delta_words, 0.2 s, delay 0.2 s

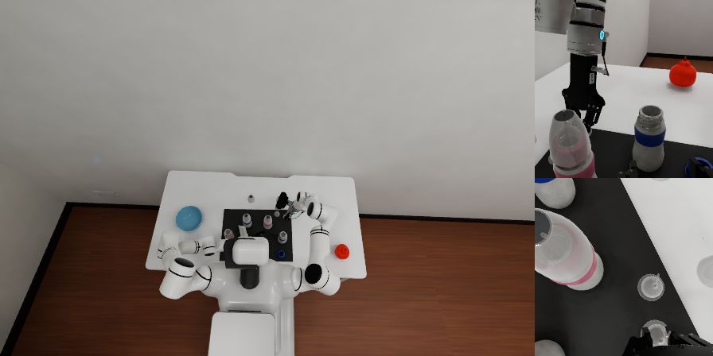R 127 1445 523, -20 98 7, 38 2 92, 22. L 19 1391 369, 85 47 23, 27 0 -96, 61. Camera 1480, 1 88 47, 100 -1 0

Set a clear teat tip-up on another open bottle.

R left 12 up 79 near 61 tipaway 2 ccw 7 close 22 L right 0 tipaway 0 open 1
